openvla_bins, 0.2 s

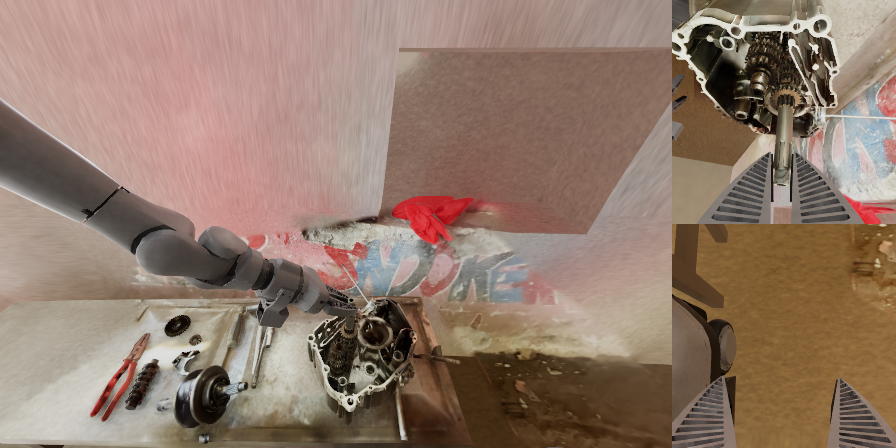R 433 651 543, 0 76 65, 100 0 0, 119. L 33 197 593, 69 42 59, -41 -45 80, 21. Base. Camera 721, 0 -84 -54

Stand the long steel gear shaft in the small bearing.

128 128 128 128 128 128 253 127 132 130 127 127 128 18 128 128 128
